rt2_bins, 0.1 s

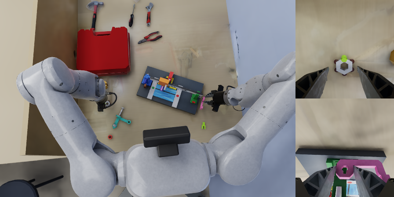R 293 -296 66, 23 47 -85, -91 42 -2, 26. L 340 251 38, 1 0 -100, 100 -7 1, 45. Camera 22 50 1057, 30 -3 -95, -10 -99 0

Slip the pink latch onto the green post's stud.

0 130 129 127 131 128 128 255 128 128 128 128 128 128 111
